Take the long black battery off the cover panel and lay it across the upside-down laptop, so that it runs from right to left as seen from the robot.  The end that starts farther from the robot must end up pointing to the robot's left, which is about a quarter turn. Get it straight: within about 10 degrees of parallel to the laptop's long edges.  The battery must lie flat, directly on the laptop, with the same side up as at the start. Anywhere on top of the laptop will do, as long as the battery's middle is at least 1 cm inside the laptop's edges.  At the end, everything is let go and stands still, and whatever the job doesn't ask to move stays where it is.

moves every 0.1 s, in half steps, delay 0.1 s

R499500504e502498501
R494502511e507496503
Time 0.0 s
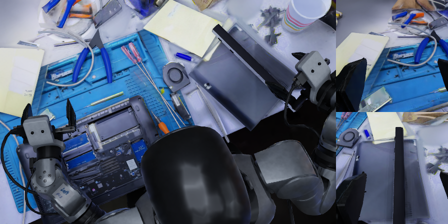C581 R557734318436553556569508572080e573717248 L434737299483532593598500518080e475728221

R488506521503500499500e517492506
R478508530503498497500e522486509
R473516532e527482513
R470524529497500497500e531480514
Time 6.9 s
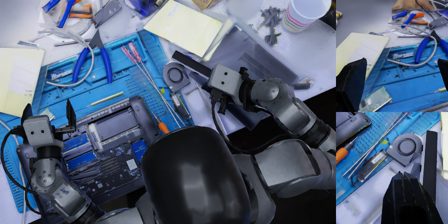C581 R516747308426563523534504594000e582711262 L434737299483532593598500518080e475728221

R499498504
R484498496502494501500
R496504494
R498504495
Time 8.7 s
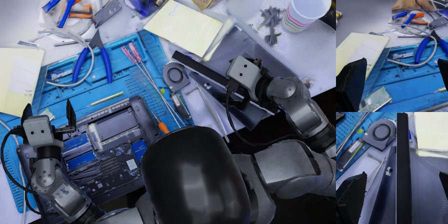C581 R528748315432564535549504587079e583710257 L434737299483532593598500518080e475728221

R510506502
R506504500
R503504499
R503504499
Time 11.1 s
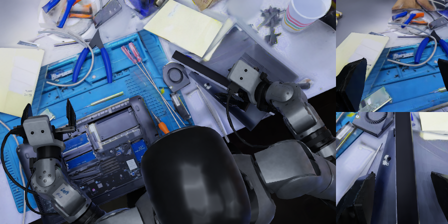C581 R529758314432564535550507586059e581711255 L434737299483532593598500518080e475728221

R497512503503500499494
R497506503502500501493
R497502503502498501495
R497500503502498501460
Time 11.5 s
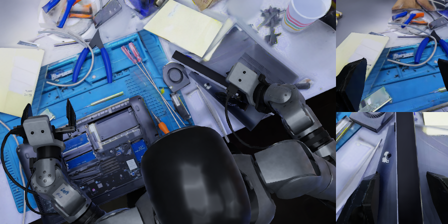C581 R529761314432564535550506586048e581712255 L434737299483532593598500518080e475728221

R497500501500500500460
R499500502500500500466
R499500502500500500479
R500500500500500500479
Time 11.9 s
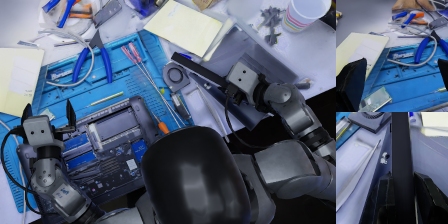C581 R529761314432564536550505586022e581712255 L434737299483532593598500518080e475728221

R500500500500500500479
R499488502
R500478500
R499454502
R497436503
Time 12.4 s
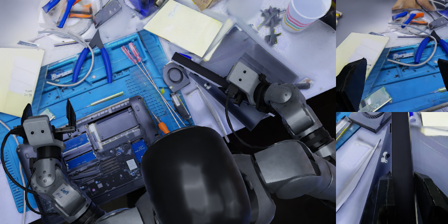C581 R529758314433565535550505586022e581711255 L434737299483532593598500518080e475728221

R497450503
R497474501
R499490502
R499494502
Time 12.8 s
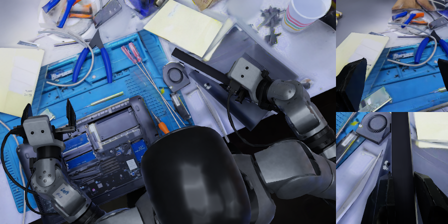C581 R529753314432565536551505586022e582710256 L434737299483532593598500518080e475728221

R499494502
R499494502
R499494502
R499494504
R499494504
R499494502
R500494504
R499494504
R499494504
R476488491502488501490
R451484477502478501490
R429480467502470501490
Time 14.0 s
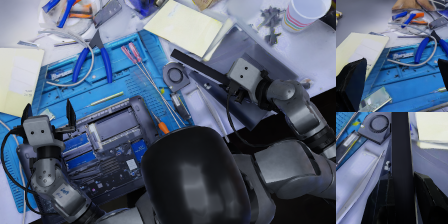C581 R527752313431565534548505588022e582710257 L434737299483532593598500518080e475728221

R424484463501468498490
R431486463501470498490
R431494461501470498490
R430498458501468498490
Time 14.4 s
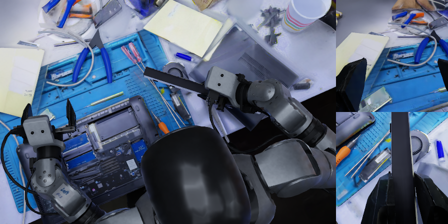C581 R513749306425564520530506595022e580712263 L434737299483532593598500518080e475728221

R433500462501470498490
R432500459500470500490
R428500458500470500490
R431500461500470500490
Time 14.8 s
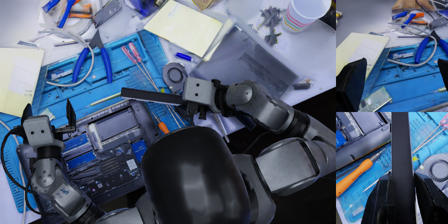C581 R501749299423564506512506599022e575715271 L434737299483532593598500518080e475728221

R434506460499470497490
R432508459499470497490
R435506462501472498490
R436508461501470498490
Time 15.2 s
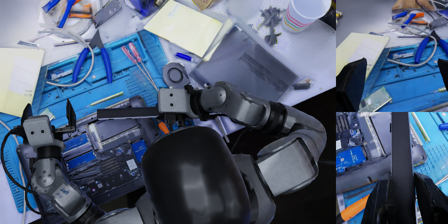C581 R488749292423563492495506600022e566717279 L434737299483532593598500518080e475728221

R433510462501468496490
R434510464501470498490
R438510466503472499490
R447510471502476501490
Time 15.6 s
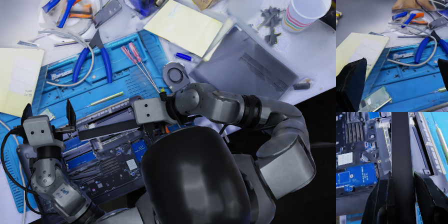C581 R477752284428566478476507597022e555718285 L434737299483532593598500518080e475728221

R449506476503478503490
R461504483503484503490
R466502487503486503490
R470502489503488503490
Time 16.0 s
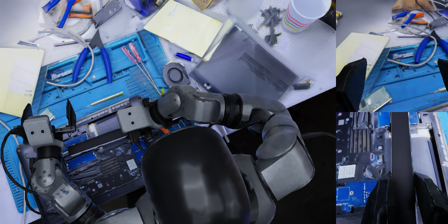C581 R471755280431566470467507594022e549718287 L434737299483532593598500518080e475728221

R473500492503490503490
R478498496505492504490
R484498498504494506490
R485498499504496506490
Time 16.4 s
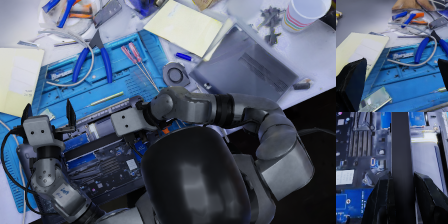C581 R468757279432566468463507593022e546718287 L434737299483532593598500518080e475728221

R487498499502496505490
R491500501
R494502500
R494504500
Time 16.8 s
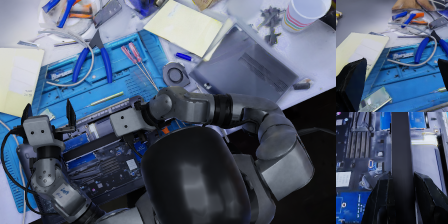C581 R467757279431565468462506592022e546718287 L434737299483532593598500518080e475728221

R494504500
R496502500
hold
hold
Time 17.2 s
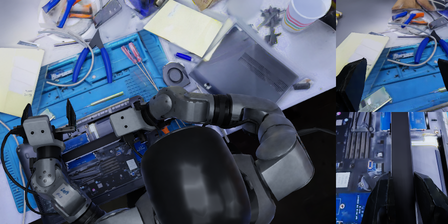C581 R467758279431564467461506592022e546718287 L434737299483532593598500518080e475728221

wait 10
R498502499503500499525
R498502499503500499525
R498502499503500499520
R498502506
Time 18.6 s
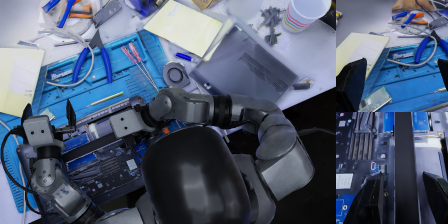C581 R467757278431564466460506592043e546718286 L434737299483532593598500518080e475728221

R500502506
R500502506
R500502506
R503486508503502497517
R507468509503502499517
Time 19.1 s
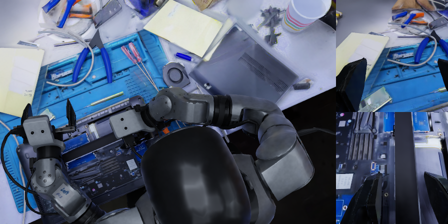C581 R467757278431564466461506592052e547718287 L434737299483532593598500518080e475728221

R520438516503502499527
R527414519501500503519
R520432510499498502510
R507464503
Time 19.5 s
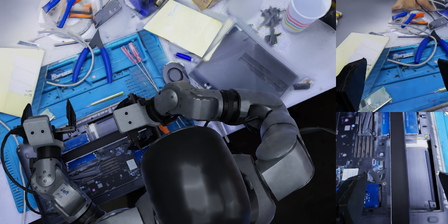C581 R471747281431565468462505592079e548716289 L434737299483532593598500518080e475728221

R501488503
R497490501
R497490503
R497492503
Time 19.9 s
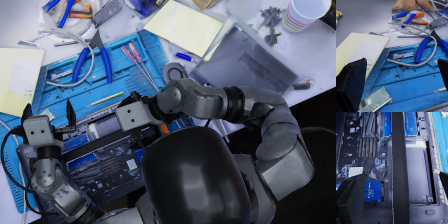C581 R472747281431565468462505592079e549716290 L434737299483532593598500518080e475728221

R497492503
R497492503
R497492503
R497492503
R497494501
R497496501
hold
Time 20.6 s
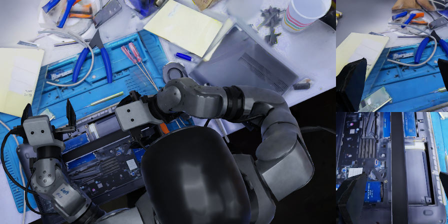C581 R471746281431565468462505592079e548715290 L434737299483532593598500518080e475728221

hold
hold
hold
hold
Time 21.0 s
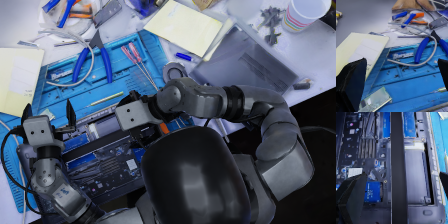C581 R471746281431565468462505592079e548715290 L434737299483532593598500518080e475728221

hold
hold
hold
hold
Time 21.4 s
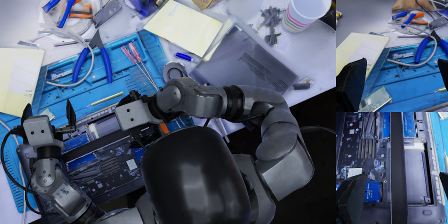C581 R471746281431565468462505592079e548715290 L434737299483532593598500518080e475728221

hold
hold
hold
hold
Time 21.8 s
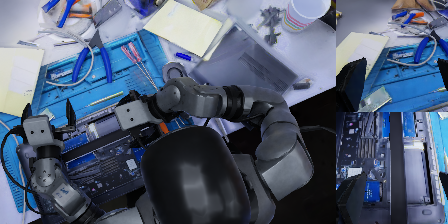C581 R471746281431565468462505592079e548715290 L434737299483532593598500518080e475728221

done
